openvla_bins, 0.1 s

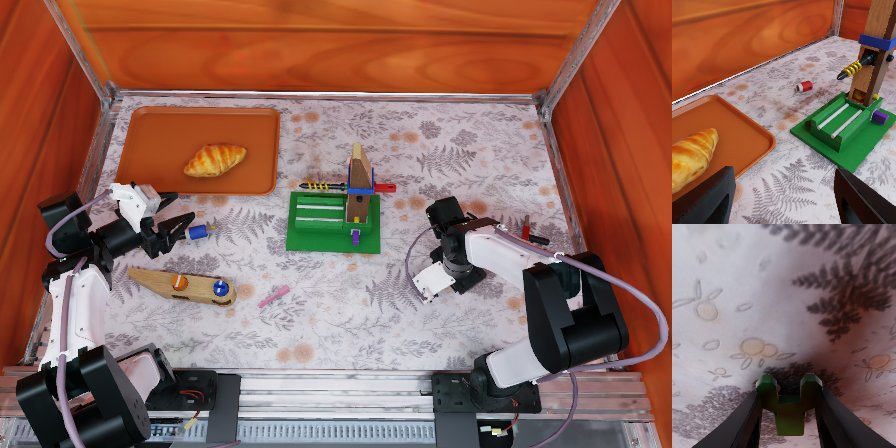R 258 109 1018, 19 33 92, -54 -75 38, 31. L -282 -30 855, 71 -45 54, 67 67 -32, 51. Camera 957, 3 -48 -88

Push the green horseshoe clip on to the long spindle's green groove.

128 124 119 126 128 130 0 128 128 128 128 128 128 145
